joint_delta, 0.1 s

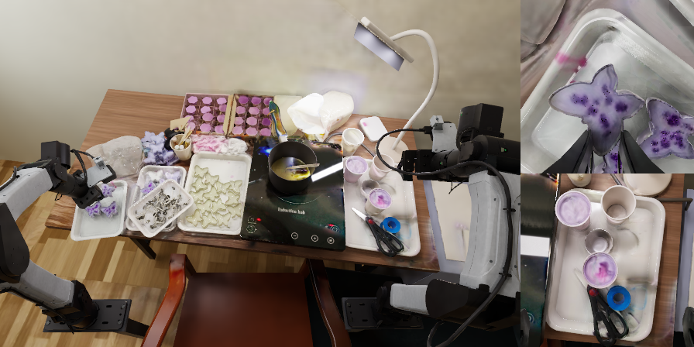R joints -13 77 98 -83 -6 -11, 278 -445 301, 47 -1 -88, -2 -100 0, 98. L joints 12 94 59 -41 11 58, 335 434 58, 29 -14 -95, -72 -68 -12, 19. Camera -119 -38 916, 53 -3 -85, -1 -100 3

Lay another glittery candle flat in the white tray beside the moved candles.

L492511500504517477488
